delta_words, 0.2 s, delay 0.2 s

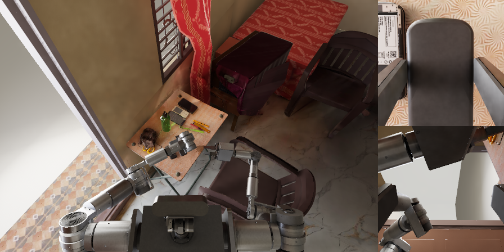R 94 1213 616, -99 0 12, 0 100 0, 65. L -63 1323 704, -12 95 28, 90 -1 44, 45. Camera 1389, 0 84 54, 100 0 0

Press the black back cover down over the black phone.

R close 1 L left 3 down 12 tipnear 1 tipleft 1 close 2
